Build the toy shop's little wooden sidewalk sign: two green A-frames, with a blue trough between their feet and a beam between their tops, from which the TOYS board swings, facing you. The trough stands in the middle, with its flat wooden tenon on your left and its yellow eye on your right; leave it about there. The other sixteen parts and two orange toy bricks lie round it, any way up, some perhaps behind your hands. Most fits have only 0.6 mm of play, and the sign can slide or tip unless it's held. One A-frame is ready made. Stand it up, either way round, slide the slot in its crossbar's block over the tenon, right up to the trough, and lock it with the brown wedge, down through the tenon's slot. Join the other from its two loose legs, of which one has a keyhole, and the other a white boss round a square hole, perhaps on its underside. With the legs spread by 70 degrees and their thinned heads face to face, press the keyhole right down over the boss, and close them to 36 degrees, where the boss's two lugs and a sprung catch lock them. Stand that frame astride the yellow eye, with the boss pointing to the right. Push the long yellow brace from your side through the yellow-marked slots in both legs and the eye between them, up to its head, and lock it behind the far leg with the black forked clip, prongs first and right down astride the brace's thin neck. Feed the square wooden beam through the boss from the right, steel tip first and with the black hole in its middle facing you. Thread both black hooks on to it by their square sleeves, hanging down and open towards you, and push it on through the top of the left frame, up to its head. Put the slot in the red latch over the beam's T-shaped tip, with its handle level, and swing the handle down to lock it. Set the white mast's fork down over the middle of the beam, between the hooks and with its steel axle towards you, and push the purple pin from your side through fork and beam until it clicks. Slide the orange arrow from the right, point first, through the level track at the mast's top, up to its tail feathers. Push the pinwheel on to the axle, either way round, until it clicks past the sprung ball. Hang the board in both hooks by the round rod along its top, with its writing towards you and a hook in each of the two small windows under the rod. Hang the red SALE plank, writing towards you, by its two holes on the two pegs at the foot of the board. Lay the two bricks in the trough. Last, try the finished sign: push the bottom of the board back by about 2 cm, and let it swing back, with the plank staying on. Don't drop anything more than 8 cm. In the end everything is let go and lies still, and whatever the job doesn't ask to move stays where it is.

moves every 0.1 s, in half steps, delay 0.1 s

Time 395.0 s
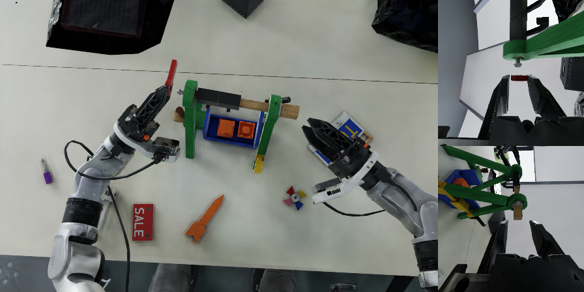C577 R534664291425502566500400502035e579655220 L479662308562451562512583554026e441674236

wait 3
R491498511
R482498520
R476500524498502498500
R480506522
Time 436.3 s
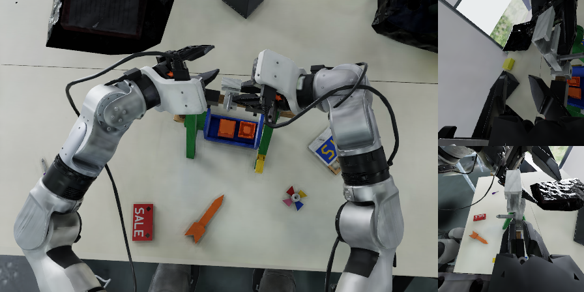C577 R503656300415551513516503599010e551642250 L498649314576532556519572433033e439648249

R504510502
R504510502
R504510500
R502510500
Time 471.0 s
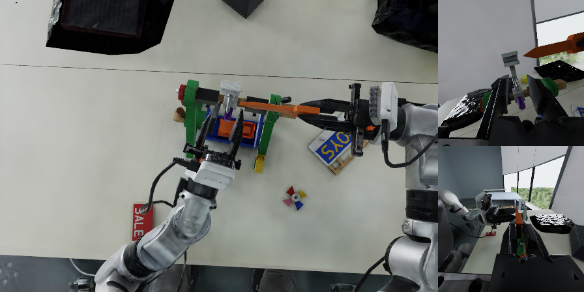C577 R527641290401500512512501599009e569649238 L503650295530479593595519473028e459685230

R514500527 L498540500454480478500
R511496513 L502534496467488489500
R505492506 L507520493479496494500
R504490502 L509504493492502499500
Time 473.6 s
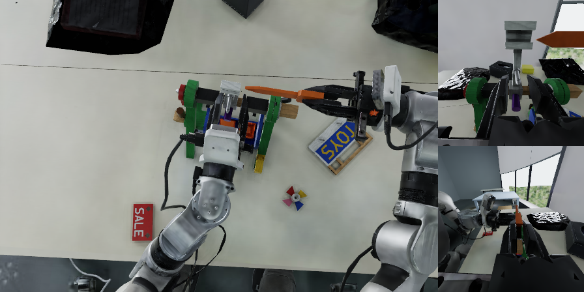C577 R529641294401501514514503599009e564646243 L505656302519498598598499481028e472684232

L496498520
L495498514
L495498508
L494498505
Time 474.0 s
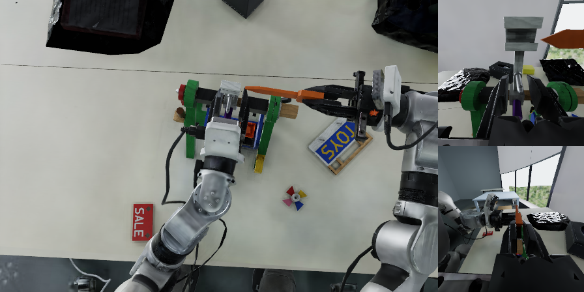C577 R529641294401501514514503599009e564646243 L505656305519498598598499481028e472683234

L494496505
L494496505
L496496504
L496498502
hold
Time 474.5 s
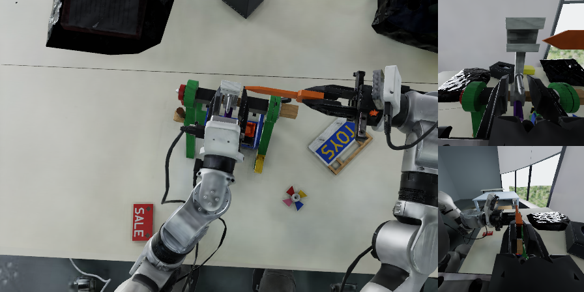C577 R529641294401501514514503599009e564646243 L505656305518498598598499482028e472683234

L498500500500500500471
L500500500500500500471
L500500500500500500484
L500500500500500500491
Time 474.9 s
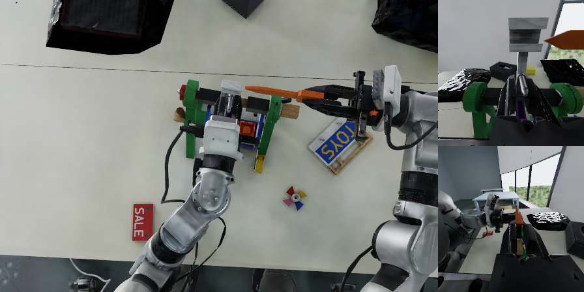C577 R529641294401501514514503599009e564646243 L505656305518498598598500482009e472683234

L500500500500500500491
L500500500500500500491
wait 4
R498498496504500500492
R495496490508500499492
R495496492508498499492
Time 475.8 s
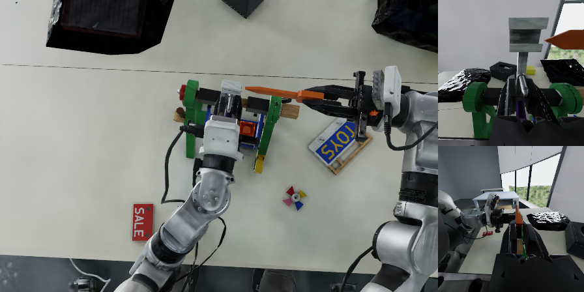C577 R529641294401501514514502599009e565646242 L505656305518498598598500482009e472683234

R497496494
R500498500
hold
hold
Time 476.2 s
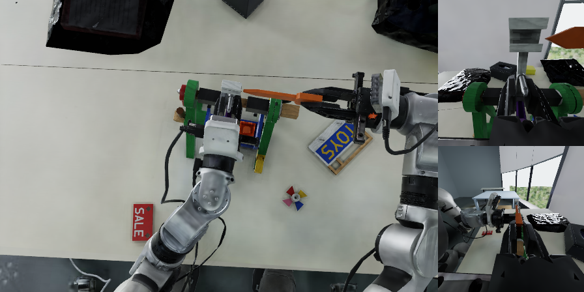C577 R529641293401501513513499599009e566647242 L505656305518498598598500482009e472683234

hold
hold
hold
hold
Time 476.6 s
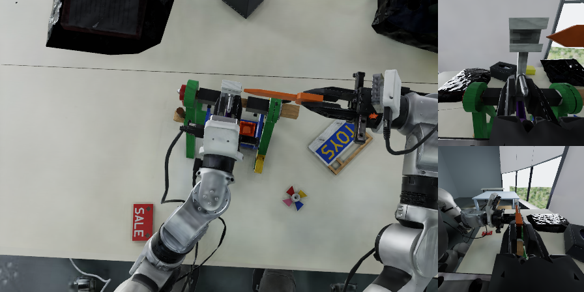C577 R529641293401501513513499599009e566647242 L505656305518498598598500482009e472683234

hold
R498500500
hold
R496500500
R494500501
R488500501
R484500503
R486500501
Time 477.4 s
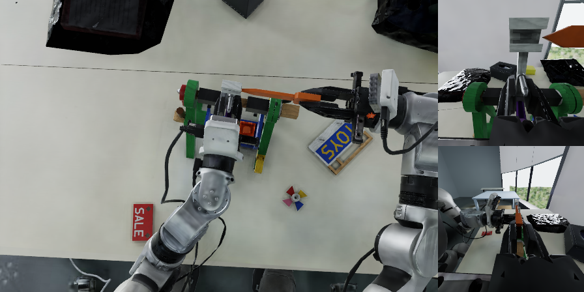C577 R528641293401501513513498599009e565647242 L505656305518498598598500482009e472683234

R486500503
R486500501
R486500503
R486498501
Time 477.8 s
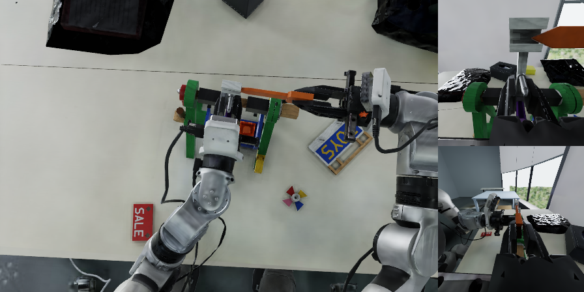C577 R525641294401501513513498599009e565647242 L505656305518498598598500482009e472683234

R484498501
R486498501
R484500501
R484500501
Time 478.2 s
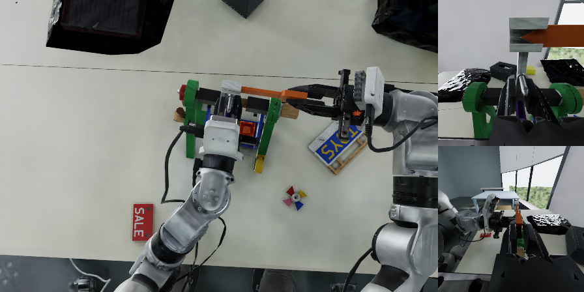C577 R523640294401501513513498599009e565648242 L505656305518498598598500482009e472683234

R484500501
R490500501
R496500500
hold
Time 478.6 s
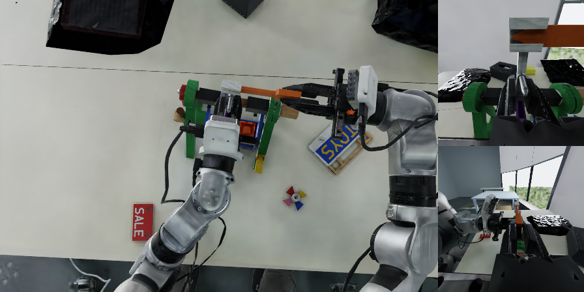C577 R521641294401501514513498599009e564648242 L505656305518498598598500482009e472683234

hold
R492500501
R486500501
R486500501
R484500501
